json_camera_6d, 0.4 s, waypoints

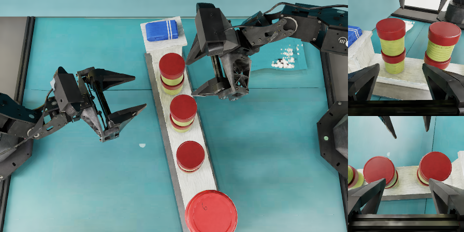R 41 -81 607, -66 32 69, -18 -95 27, 64. L -87 -50 652, 89 -32 31, 40 88 -26, 63. Camera 797, -1 -29 -96
{"right": {"position": [0.041, -0.081, 0.607], "rotation": [-0.734, -0.057, -0.677, -0.175, -0.947, 0.269], "gripper": 0.064}, "left": {"position": [-0.087, -0.050, 0.652], "rotation": [0.193, -0.356, -0.915, 0.404, 0.878, -0.256], "gripper": 0.063}}

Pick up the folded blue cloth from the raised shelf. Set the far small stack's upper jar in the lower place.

{"right": {"position": [0.004, -0.220, 0.643], "rotation": [-0.708, -0.103, -0.699, -0.136, -0.951, 0.278], "gripper": 0.065}, "left": {"position": [-0.077, -0.068, 0.673], "rotation": [0.178, -0.372, -0.911, 0.465, 0.848, -0.255], "gripper": 0.065}}
